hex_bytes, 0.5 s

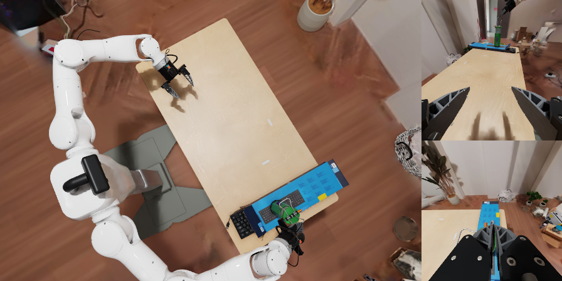R 359 1097 -189, 66 63 40, 51 1 -86, 4. L -116 1203 404, 61 51 -61, -70 0 -71, 82. Camera 1407, 0 99 14, 100 0 0

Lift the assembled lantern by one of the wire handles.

6F490C8E17F47FB80AFC0800800800800800800019
